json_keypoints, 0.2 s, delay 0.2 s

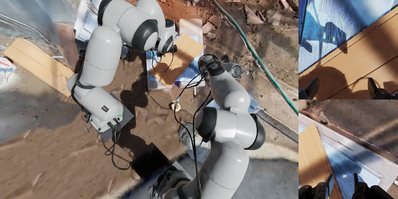R 689 81 209, 25 41 -87, -25 -84 -47, 40. L 574 352 181, 8 -6 -100, 86 -50 10, 90. Camera 63 17 1199, 17 17 -97, 72 -69 0
{"right": {"points": [658.7, 31.3, 313.6, 696.7, 106.5, 223.0, 681.3, 55.6, 194.4]}, "left": {"points": [564.6, 359.4, 300.5, 621.0, 324.4, 186.5, 526.9, 379.6, 175.6]}}

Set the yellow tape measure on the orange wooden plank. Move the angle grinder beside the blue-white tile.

{"right": {"points": [630.2, -54.9, 322.4, 663.4, 8.1, 221.2, 650.7, -46.7, 200.7]}, "left": {"points": [520.0, 298.3, 308.8, 552.2, 244.4, 192.8, 499.8, 340.1, 185.3]}}
